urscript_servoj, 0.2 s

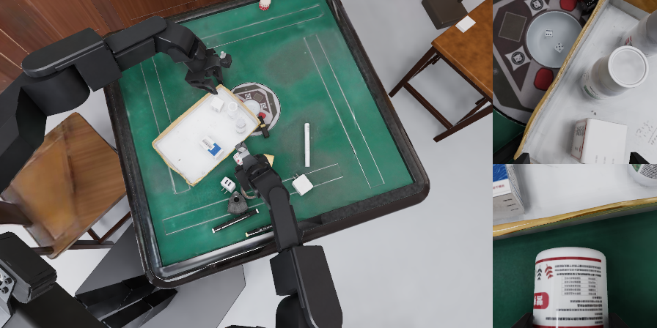R joints -52 32 79 -76 -53 22 33, 473 -56 39, 22 59 -78, 94 -35 0, 36. L joints 69 -22 -74 37 64 -55 -49, 600 142 131, 11 -48 -87, -93 -35 7, 50. Camera 292 -211 926, 20 16 -97, 60 -80 -1
servoj([-0.9015, 0.5508, 1.3852, -1.3318, -0.9322, 0.3764, 0.5701]) # right
rq_move(163) # right
servoj([1.2091, -0.3777, -1.2880, 0.6498, 1.1213, -0.9625, -0.8511]) # left
rq_move(128) # left

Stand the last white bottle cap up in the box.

servoj([-0.9303, 0.5925, 1.3594, -1.3961, -0.9677, 0.3688, 0.6058]) # right
rq_move(176) # right
rq_move(127) # left
